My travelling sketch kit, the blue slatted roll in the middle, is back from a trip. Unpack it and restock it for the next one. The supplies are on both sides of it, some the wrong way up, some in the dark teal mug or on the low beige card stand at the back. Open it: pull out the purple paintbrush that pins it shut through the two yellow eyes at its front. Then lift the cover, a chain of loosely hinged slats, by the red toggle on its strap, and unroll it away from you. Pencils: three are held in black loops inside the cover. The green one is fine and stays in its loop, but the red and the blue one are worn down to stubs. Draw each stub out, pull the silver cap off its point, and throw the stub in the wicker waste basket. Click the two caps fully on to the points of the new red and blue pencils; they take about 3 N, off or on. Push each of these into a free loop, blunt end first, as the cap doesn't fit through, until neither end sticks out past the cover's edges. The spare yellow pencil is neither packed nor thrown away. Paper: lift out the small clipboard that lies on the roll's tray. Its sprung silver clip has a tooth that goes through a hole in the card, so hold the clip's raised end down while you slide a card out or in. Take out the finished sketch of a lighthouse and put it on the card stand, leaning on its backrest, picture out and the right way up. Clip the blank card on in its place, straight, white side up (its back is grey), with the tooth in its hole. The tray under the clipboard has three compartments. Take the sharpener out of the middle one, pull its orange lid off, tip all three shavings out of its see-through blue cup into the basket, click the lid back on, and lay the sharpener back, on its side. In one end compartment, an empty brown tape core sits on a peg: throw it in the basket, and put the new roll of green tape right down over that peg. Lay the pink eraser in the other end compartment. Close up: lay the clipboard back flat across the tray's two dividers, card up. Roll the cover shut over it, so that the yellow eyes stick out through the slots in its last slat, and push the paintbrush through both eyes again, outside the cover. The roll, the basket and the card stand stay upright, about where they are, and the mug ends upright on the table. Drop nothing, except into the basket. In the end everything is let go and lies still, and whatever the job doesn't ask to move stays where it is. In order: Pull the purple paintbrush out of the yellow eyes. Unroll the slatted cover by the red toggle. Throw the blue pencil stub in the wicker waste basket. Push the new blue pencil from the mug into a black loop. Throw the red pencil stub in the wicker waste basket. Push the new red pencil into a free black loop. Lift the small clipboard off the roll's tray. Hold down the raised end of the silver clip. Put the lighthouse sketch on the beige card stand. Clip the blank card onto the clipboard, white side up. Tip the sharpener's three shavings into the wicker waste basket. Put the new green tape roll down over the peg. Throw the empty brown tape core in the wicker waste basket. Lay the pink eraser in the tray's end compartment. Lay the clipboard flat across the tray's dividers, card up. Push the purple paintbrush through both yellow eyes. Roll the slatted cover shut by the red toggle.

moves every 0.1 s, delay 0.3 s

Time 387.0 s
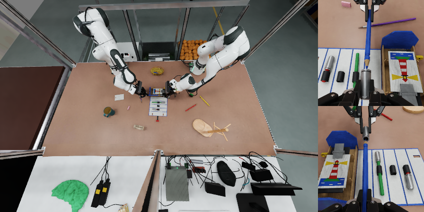C570 R465731365572569495493500400010e383601441 L504730363437578503504500600017e631620405

R500498502
R499498501
R499498501
R499496501500500501490 L500500500
R499494501500500502490
R499492501500500504490
R499491501500500505490
R499492501500500505490
R499494500500501504490
R498496501501501504490
